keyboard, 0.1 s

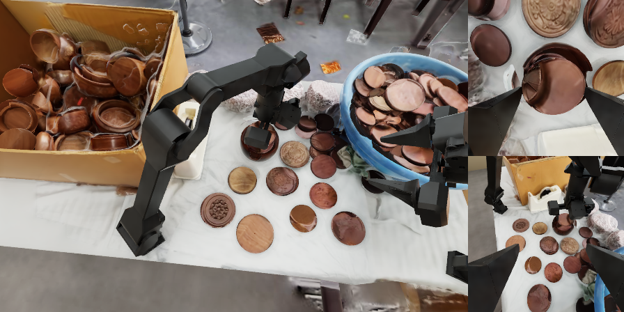R 260 364 173, -69 63 36, 46 0 89, 86. L 85 574 367, 0 100 0, -32 0 -95, 79. Camera 657, 1 90 44, 100 -1 0

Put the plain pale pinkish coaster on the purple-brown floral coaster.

L> d3 r1 s5 x11
